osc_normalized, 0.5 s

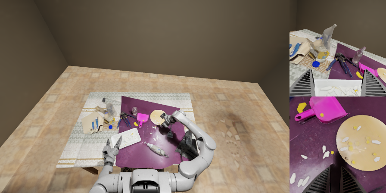R 540 -200 80, 21 25 -95, 74 -67 -1, 22. L 357 260 183, 93 0 -36, 13 -94 32, 119. Camera -61 26 1289, 64 -3 -77, -1 -100 3

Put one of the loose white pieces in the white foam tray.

[0.014, 0.067, -0.044, -0.076, 0.066, 0.103, 0.64, 0.000, 0.000, 0.000, 0.000, 0.000, 0.000, -0.98]
